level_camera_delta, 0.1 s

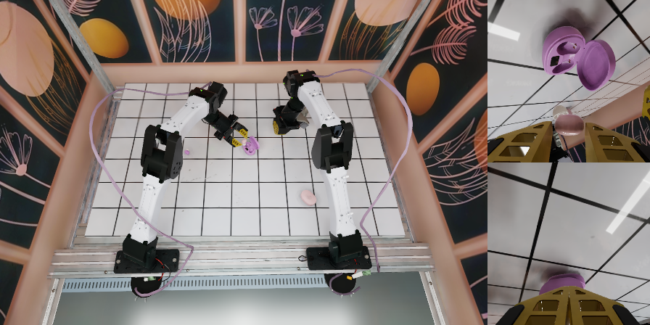R 128 874 615, -36 92 -15, 36 -1 -93, 0. L -7 865 573, 68 70 -20, 62 -41 67, 20. Camera 953, 0 88 48, 100 0 0

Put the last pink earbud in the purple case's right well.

R500500500 L502499499500497500496
